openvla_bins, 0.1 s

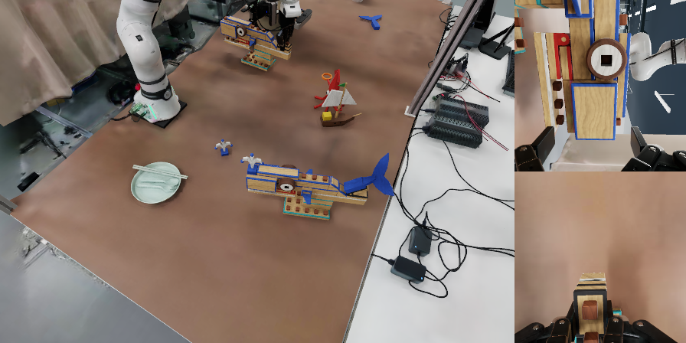R 130 -598 1348, 0 57 82, -53 70 -49, 32. L -75 -790 1472, -68 61 -41, -1 -56 -83, 84. Camera 901, -1 -57 -82

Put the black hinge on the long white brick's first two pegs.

128 129 129 128 128 128 0 128 128 128 128 128 128 242
